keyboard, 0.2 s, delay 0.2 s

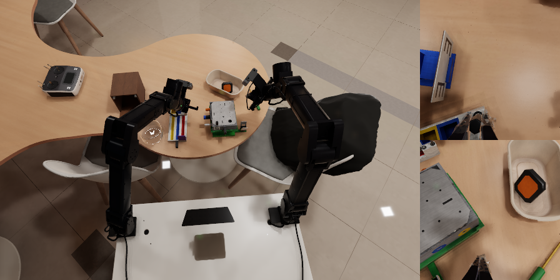R 151 770 610, -58 71 40, 56 0 83, 0. L -128 867 640, 20 81 55, 94 0 -34, 9. Camera 927, -1 88 47, 100 1 0

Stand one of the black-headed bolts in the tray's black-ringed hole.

L> d1 f2 x9
